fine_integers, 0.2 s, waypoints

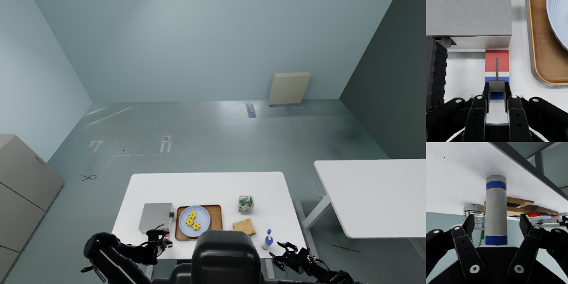R 235 -321 89, 62 56 -55, -67 74 0, 72. L 287 308 41, 46 1 -89, 1 -100 -1, 21. Camera -54 -2 1239, 69 1 -72, 0 -100 -2
23523,-32071,8936,-7835,20371,4276,7210,28660,30823,4092,-30439,-149,-7435,2085

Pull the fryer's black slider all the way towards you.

23527,-32091,8927,-7825,20380,4283,7318,28402,30801,4281,-30442,-182,-7544,1423
